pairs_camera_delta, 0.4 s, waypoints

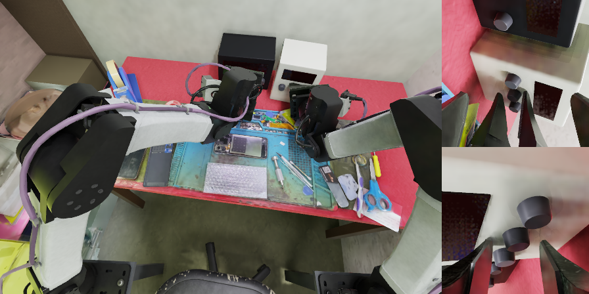R 228 -173 641, 18 -73 66, 27 68 68, 39. L 100 -169 601, 28 -59 76, 13 -76 -64, 86. Camera 554, -1 -48 -88

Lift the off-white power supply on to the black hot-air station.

R: grip=-1 | L: position x=+22 y=+1 z=-25 rotation rx=+1.7 ry=+4.1 rz=-0.3 grip=+1
